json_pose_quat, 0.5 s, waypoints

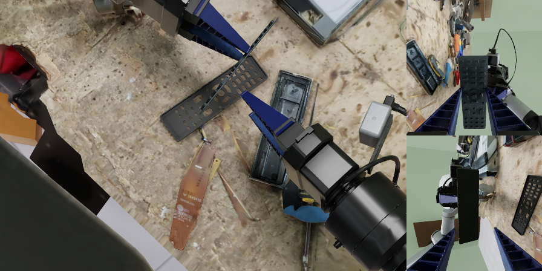R 334 -25 173, 23 94 -25, 2 -27 -96, 65. L 383 32 174, 11 -98 -14, 0 -14 99, 41. Camera 168 -79 867, 14 11 -98, 62 -78 0
{"right": {"position": [0.334, -0.025, 0.173], "rotation": [0.602, -0.789, 0.061, -0.100], "gripper": 0.065}, "left": {"position": [0.383, 0.032, 0.174], "rotation": [0.656, 0.752, 0.038, 0.042], "gripper": 0.041}}

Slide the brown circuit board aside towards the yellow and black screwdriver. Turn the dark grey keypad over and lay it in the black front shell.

{"right": {"position": [0.349, -0.011, 0.178], "rotation": [0.660, -0.739, 0.090, -0.103], "gripper": 0.066}, "left": {"position": [0.384, 0.022, 0.180], "rotation": [0.708, 0.704, 0.039, 0.039], "gripper": 0.036}}
